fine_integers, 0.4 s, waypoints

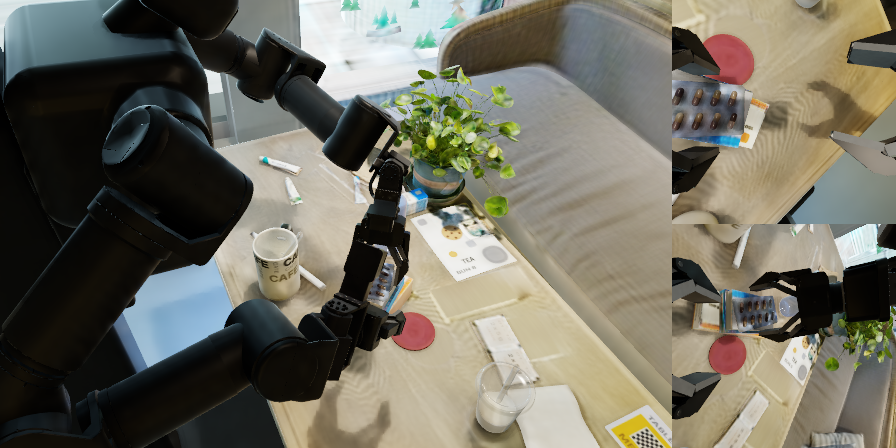R 254 -224 176, 62 49 -62, 62 -78 0, 70. L 311 -118 116, -29 -37 -88, -80 59 2, 71. Camera -25 -693 899, 29 66 -70, 91 -40 0
25412,-22375,17616,-24464,-8501,-11901,7005,31088,-11836,11642,12142,-23950,2770,7135

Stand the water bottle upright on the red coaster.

25533,-22185,17715,-24427,-8525,-11936,7012,30903,-8037,15892,13017,-23302,3635,3636
